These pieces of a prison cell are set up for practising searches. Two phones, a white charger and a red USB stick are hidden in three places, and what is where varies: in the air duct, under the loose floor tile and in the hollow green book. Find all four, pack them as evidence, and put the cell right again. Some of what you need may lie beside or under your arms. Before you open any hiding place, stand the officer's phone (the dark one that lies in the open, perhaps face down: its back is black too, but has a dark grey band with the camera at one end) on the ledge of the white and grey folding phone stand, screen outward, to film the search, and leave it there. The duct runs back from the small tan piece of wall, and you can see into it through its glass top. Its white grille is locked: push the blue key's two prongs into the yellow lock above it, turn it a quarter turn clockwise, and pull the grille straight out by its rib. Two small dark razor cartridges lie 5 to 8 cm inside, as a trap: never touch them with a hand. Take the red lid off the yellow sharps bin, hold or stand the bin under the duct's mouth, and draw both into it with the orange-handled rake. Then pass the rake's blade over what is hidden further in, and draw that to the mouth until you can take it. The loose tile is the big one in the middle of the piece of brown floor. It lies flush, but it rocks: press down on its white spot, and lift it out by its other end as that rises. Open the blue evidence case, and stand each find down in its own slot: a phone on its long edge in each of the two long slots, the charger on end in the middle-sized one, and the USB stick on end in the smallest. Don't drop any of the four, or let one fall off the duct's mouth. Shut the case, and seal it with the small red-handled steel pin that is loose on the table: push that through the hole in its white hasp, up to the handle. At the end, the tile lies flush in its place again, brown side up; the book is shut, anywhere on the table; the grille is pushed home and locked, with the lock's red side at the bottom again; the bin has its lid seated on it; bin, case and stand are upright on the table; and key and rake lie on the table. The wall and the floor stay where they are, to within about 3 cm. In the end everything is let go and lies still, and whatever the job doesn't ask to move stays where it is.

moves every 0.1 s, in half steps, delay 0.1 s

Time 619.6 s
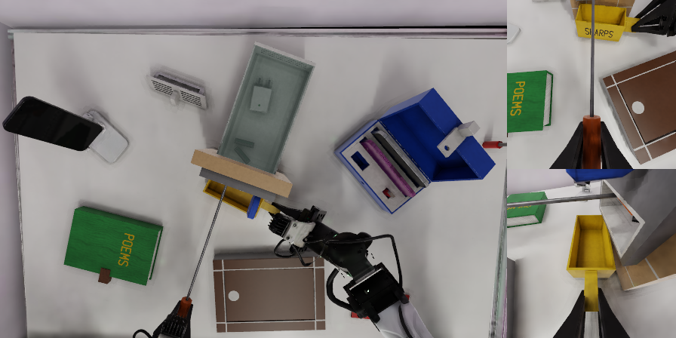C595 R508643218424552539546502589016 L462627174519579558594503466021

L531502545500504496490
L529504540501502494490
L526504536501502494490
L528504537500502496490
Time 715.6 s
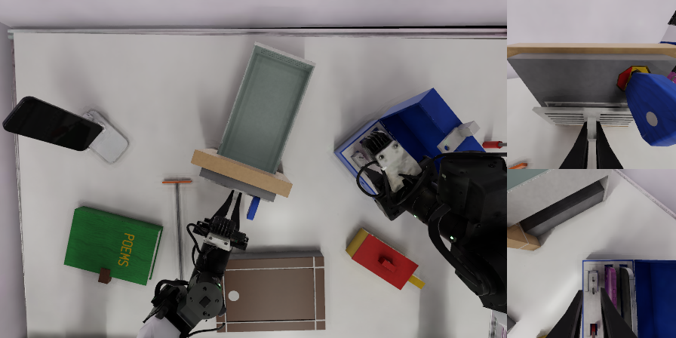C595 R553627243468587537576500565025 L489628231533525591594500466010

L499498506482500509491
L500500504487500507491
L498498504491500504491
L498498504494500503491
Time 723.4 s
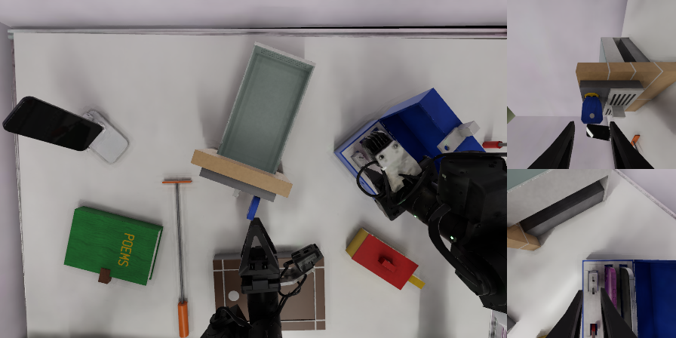C595 R553627243468587537576500565025 L497614219490500600499600500046

L504496527
L505496525
L503500524
L503502524
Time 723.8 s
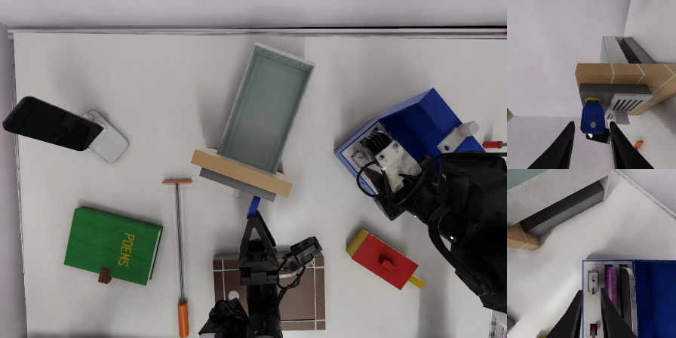C595 R553627243468587537576500565025 L497613222490499600500600501046

L503502520
L504502513
L504502509
L503500506
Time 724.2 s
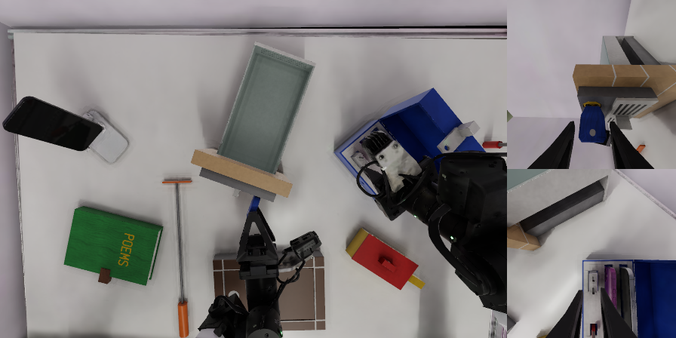C595 R553627243468587537576500565025 L497613224490499600500600501046

L503500506
L503500506
L502500505
L500502504
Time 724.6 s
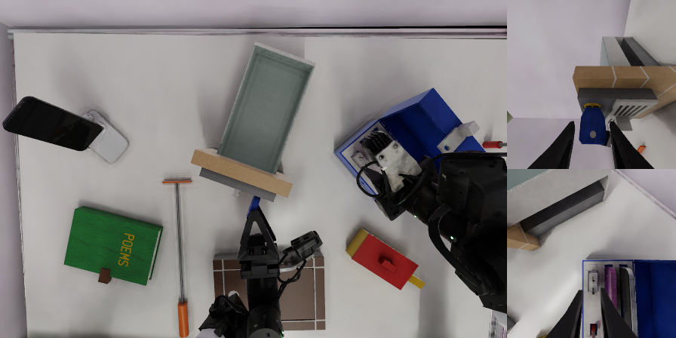C595 R553627243468587537576500565025 L497613224491499600499600501046

hold
hold
hold
hold
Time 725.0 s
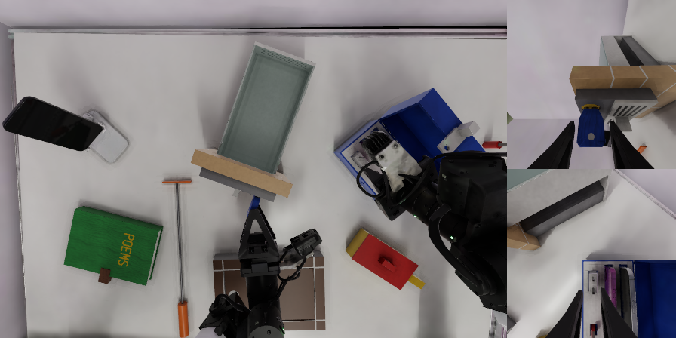C595 R553627243468587537576500565025 L497614225490500600498600500046

hold
hold
L501498498501500498474
L501498498501500498474
L501498498501500498482
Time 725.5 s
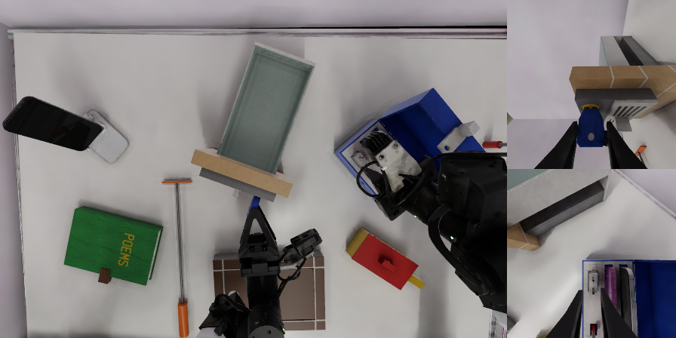C595 R553627243468587537576500565025 L497614225490500600498600500031

L501498498501500498489
L501498498501500498489
L501498498501500498489
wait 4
L500498500498500487490
L500498500492500476490
L500498500488500462490
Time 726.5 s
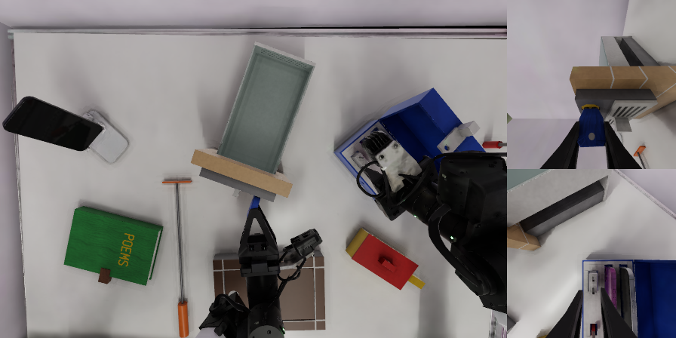C595 R553627243468587537576500565025 L497614225490500600503600500031

L500496500482500457490
L501496498477502454490
L501496498476504451490
L499496497475504449490
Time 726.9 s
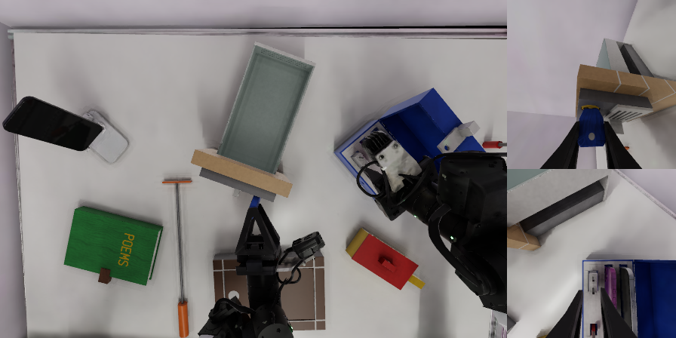C595 R553627243468587537576500565025 L497614225490509599524597494031

L499496497476506447490
L499496497475506444490
L499496497475506444490
L499496497473506443490
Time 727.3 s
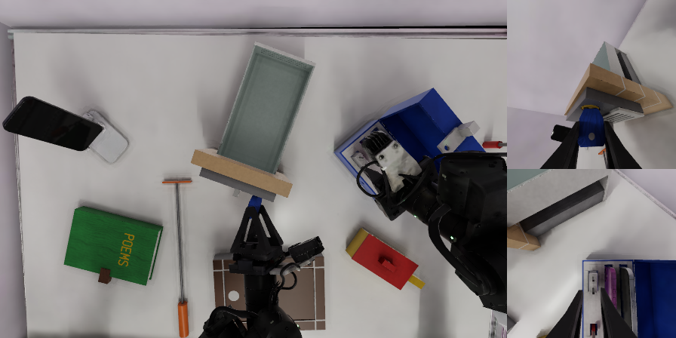C595 R553627243468587537576500565025 L497614225494519598547587486031

L499496497473506443490
L499496497473506443490
L499494497473506443490
L499494497473506443490
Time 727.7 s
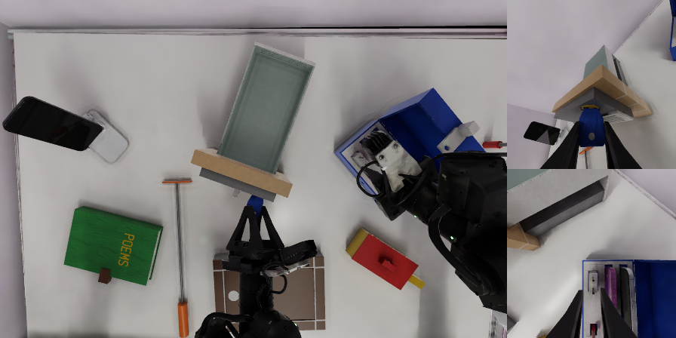C595 R553627243468587537576500565025 L497614225501528596568570479031

L499494497473508443490
L497496496473508443490
L497496496474508441490
L497496496475508440490
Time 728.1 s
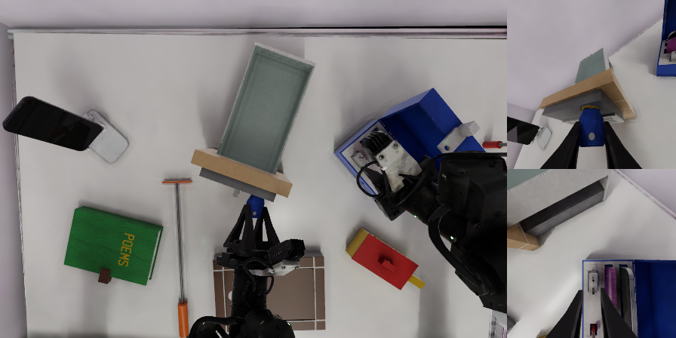C595 R553627243468587537576500565025 L498614225509536593583549473031

L497496496475508440490
L497496496475508440490
L497496496475506440490
L497496496475506440490
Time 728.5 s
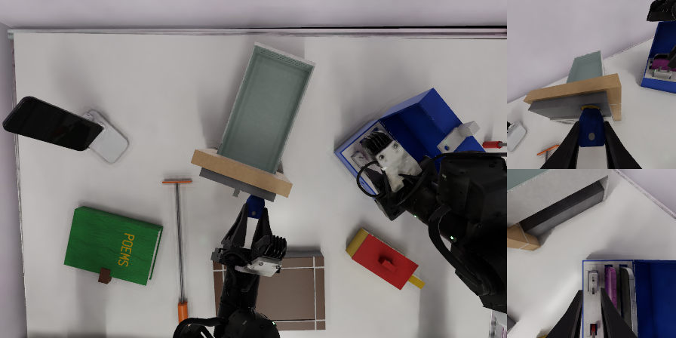C595 R553627243468587537576500565025 L498613225520541589592523469031

L497496496477506441490
L497496496478506439490
L497498496478506439490
L497498496483506455490
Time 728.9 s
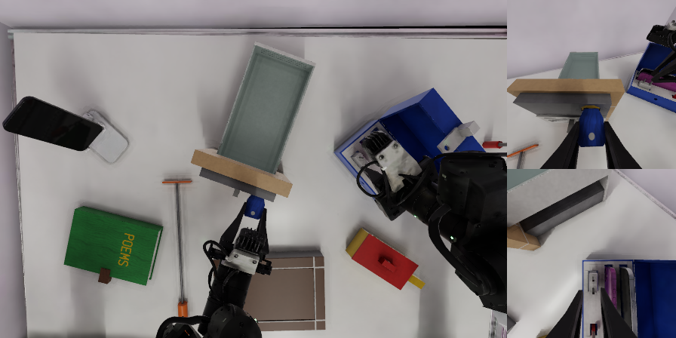C595 R553627243468587537576500565025 L497613225531542585594496467031

L497498496489504469490
L497498496491504482490
L497498496494502486490
L497498496495502488490
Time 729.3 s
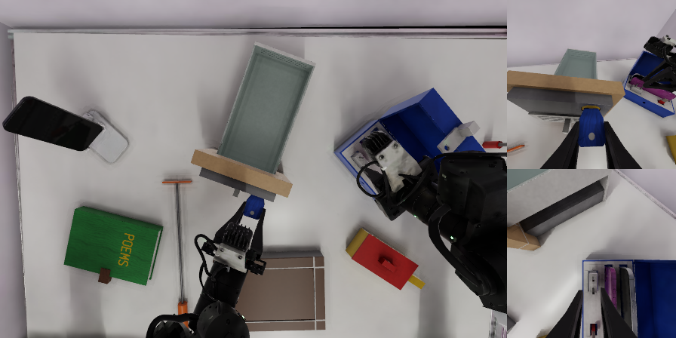C595 R553627243468587537576500565025 L497613225536542583593487467031

L497498496495502488490
L498498495495502488490
L497498496495502488490
L497498496495502488490
L498498495497502489490
L497498496497502489490
L497498496497502489490
L497498496497504489490
L498500495500502500490
L498500495502502513490
L496500491503502511490
L494498486503502511490
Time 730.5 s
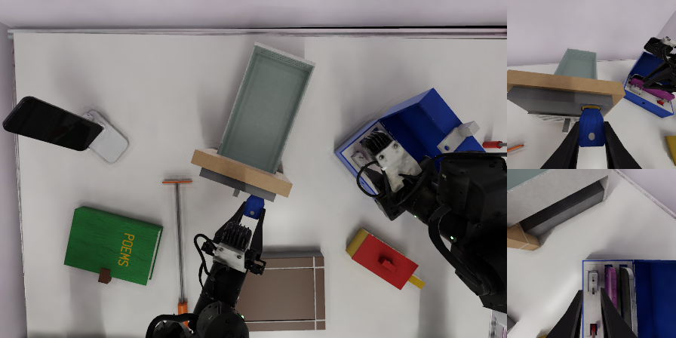C595 R553627243468587537576500565025 L497613225536542583593487467031

L487500477502502510490
L483500468502502510490
L478500452503502508490
L473500439502502510490
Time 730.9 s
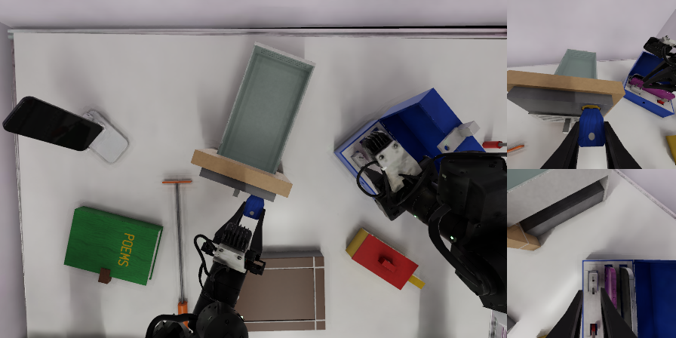C595 R553627243468587537576500565025 L497613224536541584593487466031

L448500435499502511490
L427500437499502511490
L384502462502504510490
L355496488504506509490
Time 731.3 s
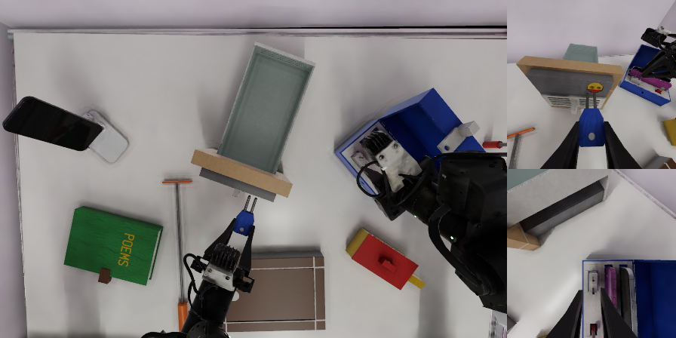C595 R553627243468587537576500565025 L489617214535545582593490465031

L341480519510510503490
L338472538513514500490
L364486549515526501490
L389506557516536504490
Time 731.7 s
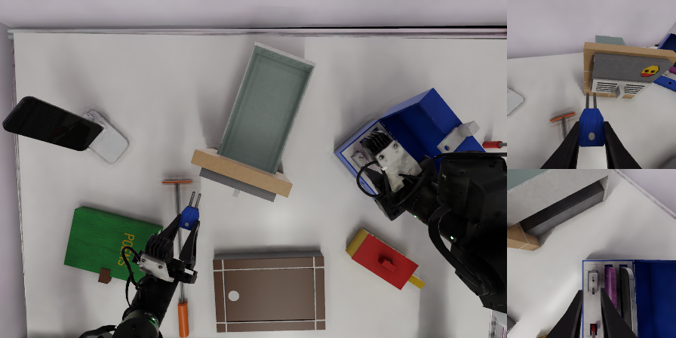C595 R553627243468587537576500565025 L460619221532547582594492467031

L433530580517542507490
L470554597516546508490
L521570612512546511490
L553552623516544508490
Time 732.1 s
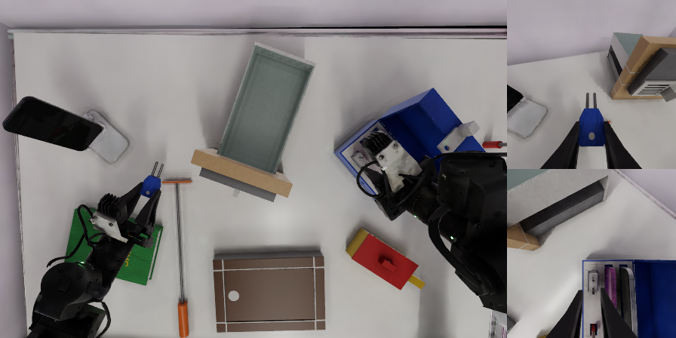C595 R553627243468587537576500565025 L447630237540548578590494457031

L572524625521538504490
L574514622520530501490
L565520606514524503490
L556532588509518505490
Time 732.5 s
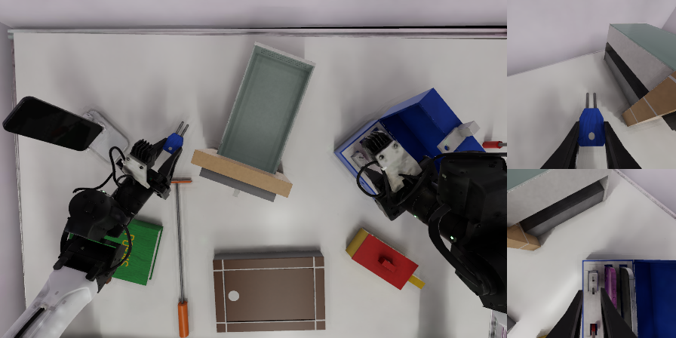C595 R553627243468587537576500565025 L458636258551542575583498445031

L536550548503514506490
L519562519499510506490
L506558497497508505490
L505542496500506504490
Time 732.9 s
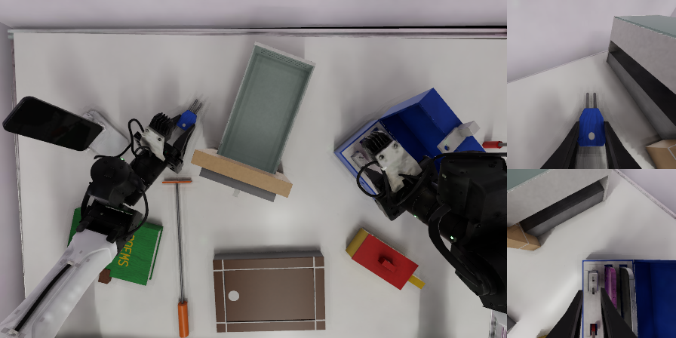C595 R553627243468587537576500565025 L461646264553544573582499442031

L507512499505506503490
L507502499505506503490
L505502498505506503490
L505502498503506504490
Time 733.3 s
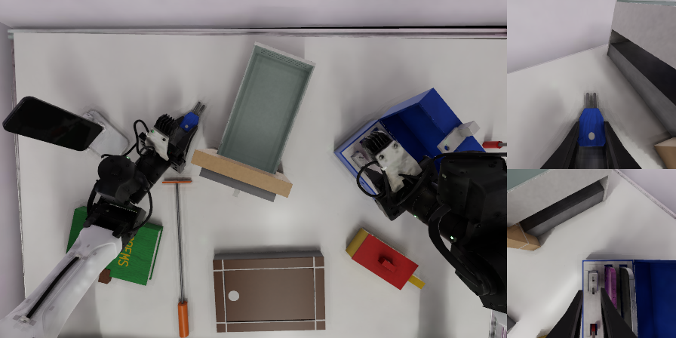C595 R553627243468587537576500565025 L461647265553543573581499442031

L504502497503506504490
L505502496503506504490
L505502496
L505502496
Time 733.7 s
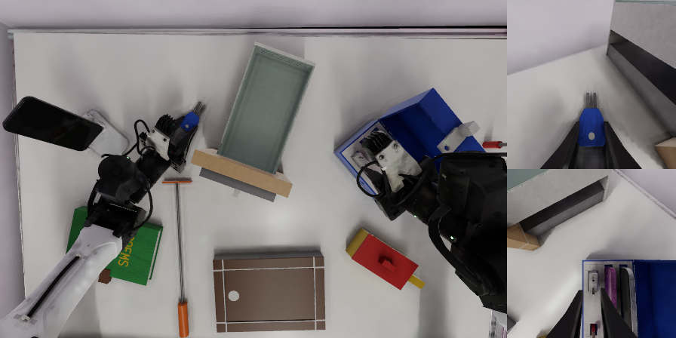C595 R553627243468587537576500565025 L461647265554542573580501441031

hold
hold
hold
hold
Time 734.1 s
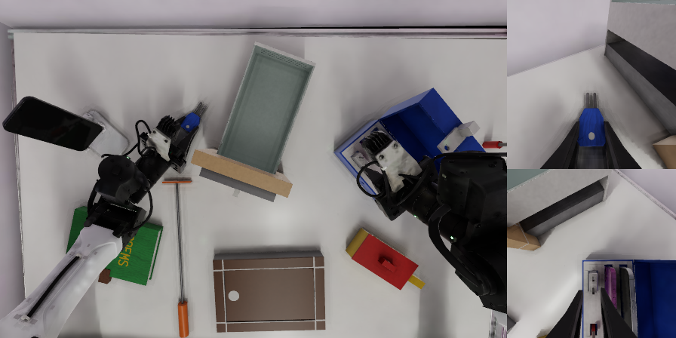C595 R553627243468587537576500565025 L462647265554542572580502439031

hold
R505470503502512501500 L498502499498498499520
R509438505504522500500 L498502499498498499520
R518396505511542501500 L498502499498498499517
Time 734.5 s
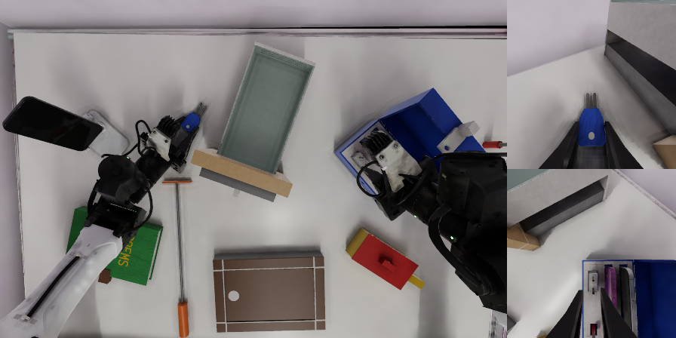C595 R553627243469587537578501563025 L462647265554542572580502439049

R523356508516556499500
R527346509522568500500 L493480492
R521356507524572501500 L486460484
R519400499521576499505 L484450478
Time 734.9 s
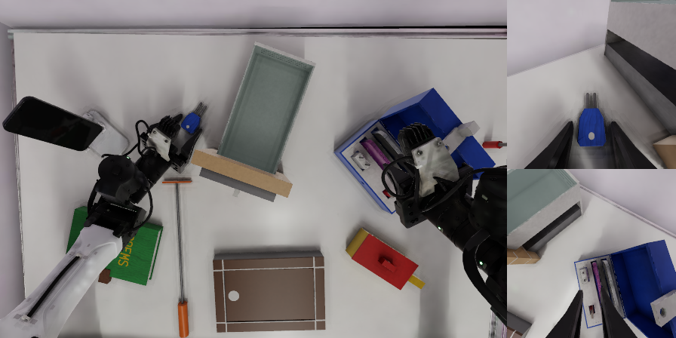C595 R557607245480583552591496540025 L462647264554542573580502439050

R523434494514578498505 L482440477
R529456497514580498505 L489440486
R534458500516582499500 L496442495
R537460503521582499500 L496448498
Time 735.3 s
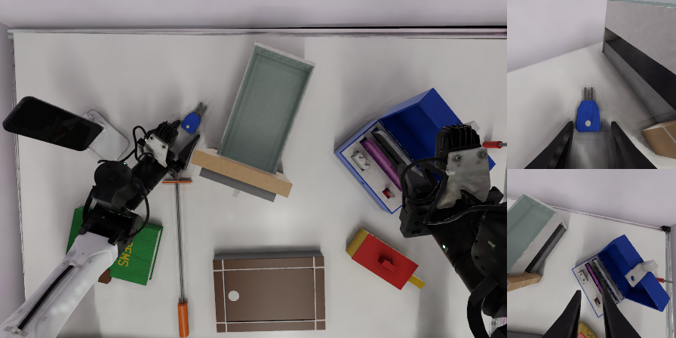C595 R559601243500580560600494508030 L461645261554544571580501439050

R538462504523582499500 L496454498
R542478506522582498500 L496456498
R544498507518582496500 L496454498
R550520512514580494500 L497454501505500498500
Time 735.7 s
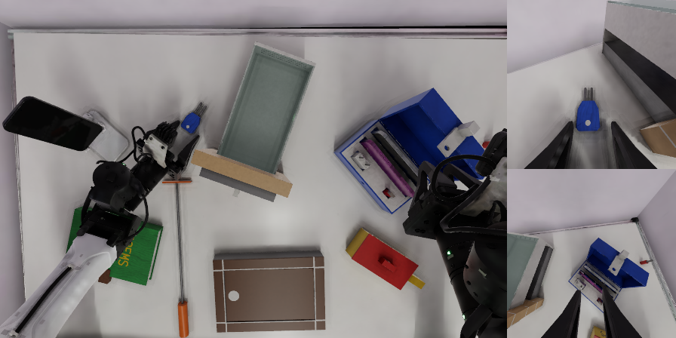C595 R563593244520573566596499473030 L460644261554545571580500439050

R554536513514580491500 L498462504505500498500
R560540511512572490505 L498480504
R562534512512568490505
R561528513510558489500 L496514500
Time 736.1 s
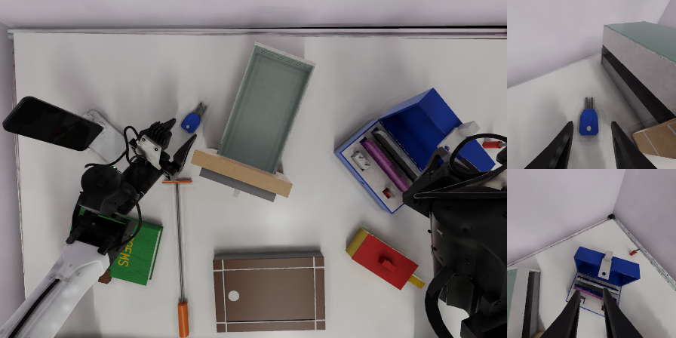C595 R569597247540569560582501443034 L461638261555542573579502439050

R561524513508550489500 L496514500
R556526509504540488500 L497512501
R556528504500534487500 L498512499
R543522500499524488500 L500512500
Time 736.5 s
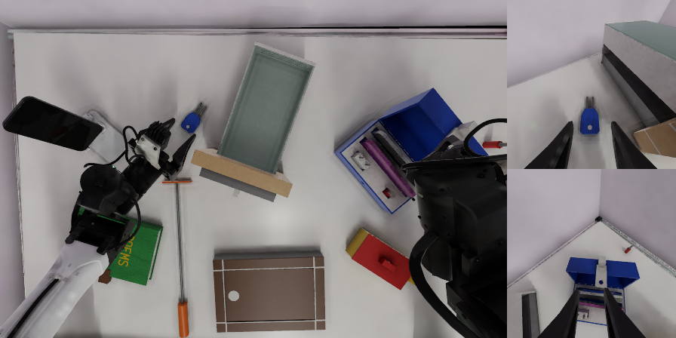C595 R573598251550567555570506429034 L460638261554542572580501439050

R530518495498516487500 L501510498
R522518493496512487500 L501510498
R516516495496508487500 L500510500
R515514497498508487500 L501510498
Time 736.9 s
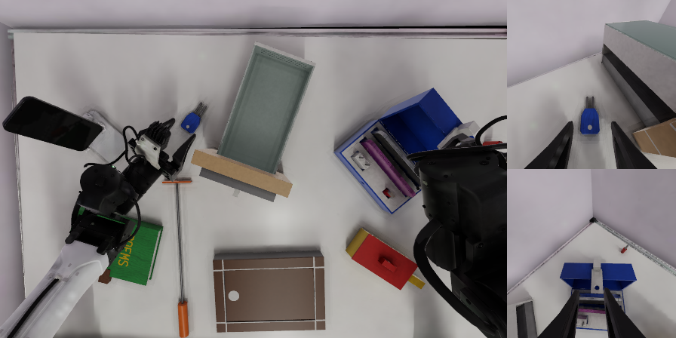C595 R575598251552567553567506426034 L460638261554542572580501439050

R515518497496506487500 L500510500
R513518498497506489500 L501510498
R508516497496504491500 L501510498
R505508498498502495500 L500510500
